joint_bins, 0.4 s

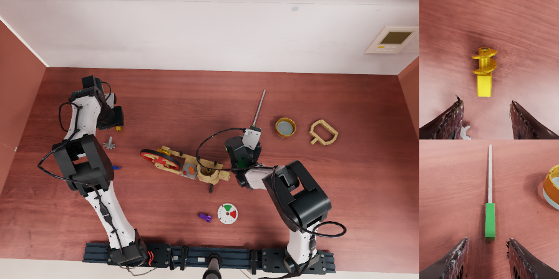R joints 30 117 47 28 41 30, 426 -119 34, 82 -26 -52, -30 -96 1, 37. L joints 19 133 110 -59 1 5, 458 402 54, 13 3 -99, 23 -97 1, 43. Camera 47 17 934, 38 2 -93, 4 -100 -1

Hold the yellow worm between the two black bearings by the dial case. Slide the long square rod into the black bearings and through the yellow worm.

120 140 141 139 122 116 105 129 138 138 132 126 124 119
